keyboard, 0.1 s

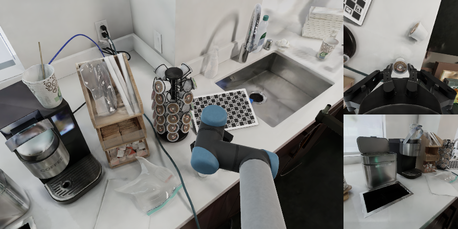R 122 815 466, 0 100 0, 72 0 -70, 45. Camera 886, 0 75 67, 100 0 0

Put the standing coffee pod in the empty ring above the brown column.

> a6 r16 w2 i3 q2 l2 x21
